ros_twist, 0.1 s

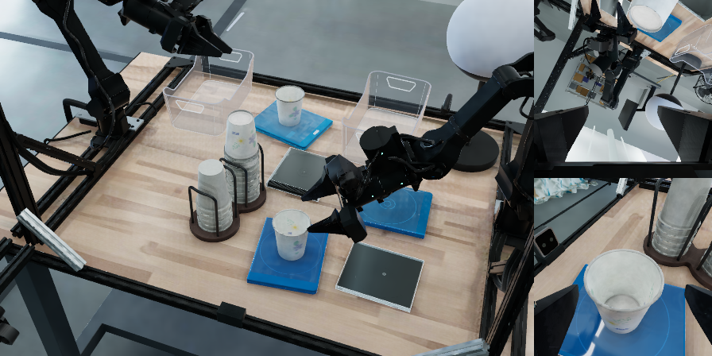R -184 -87 111, -38 79 -48, 90 43 0, 79. L -59 138 344, 0 -94 -34, 89 15 -42, 79. Camera -977 -293 917, 70 26 -66, 34 -94 0

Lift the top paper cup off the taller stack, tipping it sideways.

right_twist: {linear: {x: 0.056, y: 0.027, z: 0.102}, angular: {x: 0.00, y: 0.00, z: -0.18}}
right_gripper: {position: 0.080}
left_twist: {linear: {x: 0.003, y: 0.009, z: -0.008}, angular: {x: -0.02, y: 0.41, z: 0.17}}
left_gripper: {position: 0.080}
